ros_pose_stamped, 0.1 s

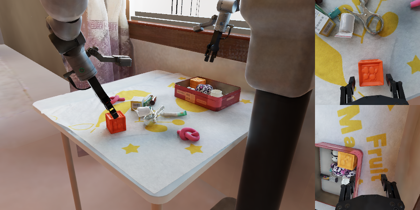R 466 -310 141, 10 26 -96, 20 -95 -24, 56. L 390 296 70, -9 -40 -91, -98 22 0, 66. Camera -225 623 384, 70 -60 -40, -65 -76 0
right_pose: {position: {x: 0.4664, y: -0.3099, z: 0.1413}, orientation: {x: -0.986, y: -0.093, z: -0.061, w: 0.126}}
right_gripper: {position: 0.0560}
left_pose: {position: {x: 0.3900, y: 0.2964, z: 0.0702}, orientation: {x: 0.611, y: -0.764, z: 0.129, w: 0.163}}
left_gripper: {position: 0.0663}

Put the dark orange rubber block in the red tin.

right_gripper: {position: 0.0565}
left_pose: {position: {x: 0.3877, y: 0.2940, z: 0.0608}, orientation: {x: 0.612, y: -0.764, z: 0.126, w: 0.164}}
left_gripper: {position: 0.0657}
